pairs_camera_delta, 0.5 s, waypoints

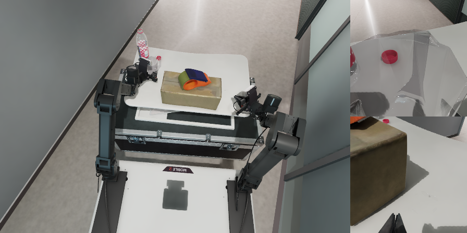R 314 -97 1017, -61 -49 63, 77 -55 32, 0. L -141 -283 1168, 45 -60 66, 88 42 -22, 75. Camera 935, 1 -48 -88

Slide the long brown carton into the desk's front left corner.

R: position x=+0 y=+0 z=+0 rotation rx=+0.0 ry=-0.1 rz=-0.1 | L: position x=-1 y=+2 z=+4 rotation rx=-0.5 ry=+0.2 rz=-0.5 grip=+12
